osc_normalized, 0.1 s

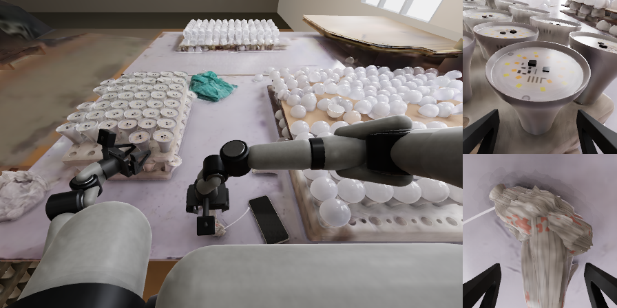R 341 123 59, 1 0 -100, -6 100 -1, 70. L 513 360 145, 85 -47 -21, -48 -88 1, 66. Base. Camera 63 60 584, 70 -1 -71, -1 -100 0

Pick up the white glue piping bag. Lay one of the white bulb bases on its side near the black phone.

[-0.001, 0.004, -0.019, 0.005, 0.007, 0.000, 0.32, 0.019, -0.010, -0.003, -0.004, 0.000, -0.002, 0.42, 0.000, 0.000, 0.000]
